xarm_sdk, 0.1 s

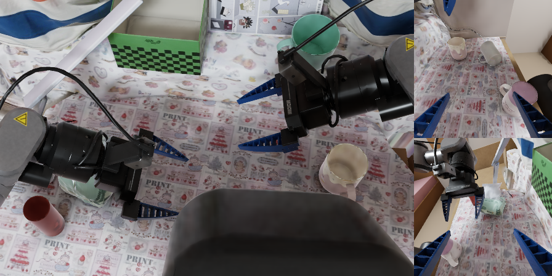R 428 -32 258, -14 89 -43, 97 4 -25, 100. L 334 84 184, -7 -90 -43, -100 7 2, 100. Camera 24 14 1040, 43 2 -90, 5 -100 0
right.set_servo_cartesian([428.3, -31.8, 257.5, -149.1, -60.3, 64.6])
right.set_gripper_position(841)
left.set_servo_cartesian([333.9, 84.2, 184.0, 177.3, -64.4, -91.8])
left.set_gripper_position(840)

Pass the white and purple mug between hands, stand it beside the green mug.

right.set_servo_cartesian([413.1, -41.1, 259.3, -146.4, -57.7, 65.4])
right.set_gripper_position(850)
left.set_servo_cartesian([333.8, 84.1, 184.0, 177.3, -64.4, -91.8])
left.set_gripper_position(850)
